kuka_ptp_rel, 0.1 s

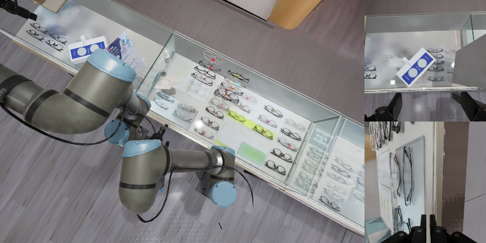R joints 25 -141 -131 -26 43 -143, 162 148 38, 79 0 -61, -61 0 -79, 8. L joints -2 -84 -78 -106 72 88, 232 710 656, 34 0 -94, 0 -100 0, 88. Camera 82 -25 1207, 14 8 -99, 49 -87 0

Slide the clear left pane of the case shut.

R: PTP_REL {A1 -0.17, A2 -0.06, A3 -0.01, A4 0.23, A5 -0.07, A6 -0.21}
R: GRIP(7.8)
